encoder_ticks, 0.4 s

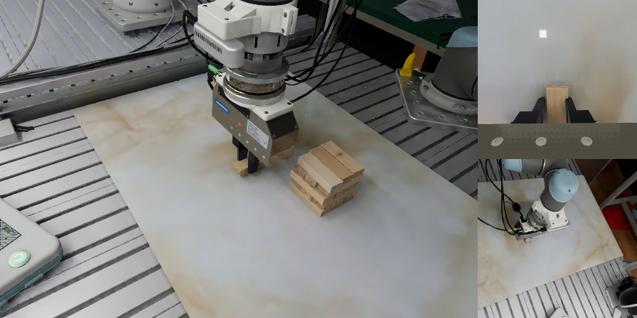R joints -18 -77 105 -117 -90 -18, 543 -57 22, 0 0 -100, 1 -100 0, 23. Camera 836 300 443, -46 -59 -67, -82 57 6
1845,1172,3237,715,1026,1842,23

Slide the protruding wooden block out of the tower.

1845,1174,3244,707,1025,1842,42
